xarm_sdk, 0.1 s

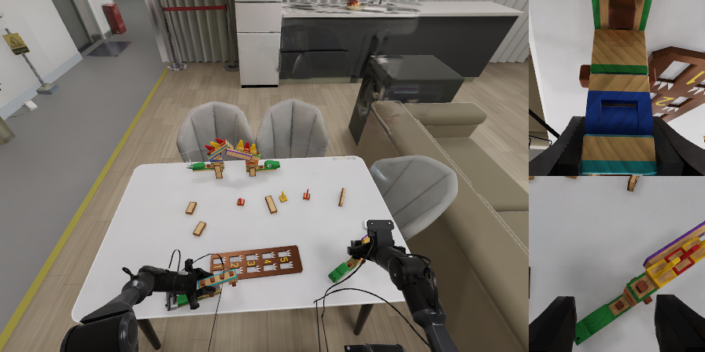R 270 -305 232, 67 -3 -74, -4 -100 1, 51. L 231 189 76, 19 -64 -74, 96 28 0, 31. Camera -68 23 907, 69 -3 -72, -5 -100 0
right.set_servo_cartesian([270.1, -305.1, 231.8, 179.5, -42.0, -2.2])
right.set_gripper_position(541)
left.set_servo_cartesian([230.8, 189.4, 75.9, 179.8, 42.3, 106.2])
left.set_gripper_position(331)

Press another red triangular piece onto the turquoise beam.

right.set_servo_cartesian([270.1, -305.1, 231.6, 179.5, -42.0, -2.2])
right.set_gripper_position(548)
left.set_servo_cartesian([229.9, 189.4, 79.2, 180.2, 42.7, 106.3])
left.set_gripper_position(0)
